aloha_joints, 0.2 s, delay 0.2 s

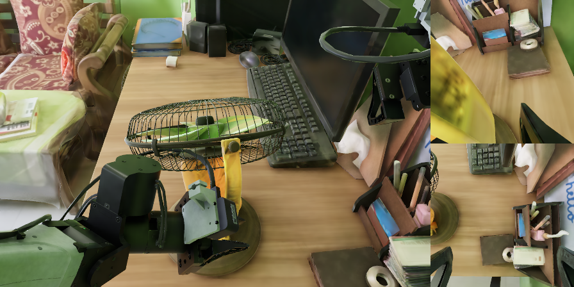R joints -13 78 98 -84 -7 -11, 277 -271 305, 45 2 -89, 1 -100 -2, 98. L joints -33 76 26 21 41 35, 221 -46 128, 19 -91 -37, -97 -10 -24, 36. Camera -53 -11 560, 74 -1 -67, -2 -100 -1
[-0.576, 1.332, 0.455, 0.363, 0.720, 0.617, 0.37, -0.228, 1.363, 1.717, -1.471, -0.122, -0.196, 1.00]

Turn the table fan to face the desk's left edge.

[-0.594, 1.343, 0.483, 0.397, 0.674, 0.602, 0.00, -0.228, 1.363, 1.717, -1.471, -0.122, -0.196, 1.00]
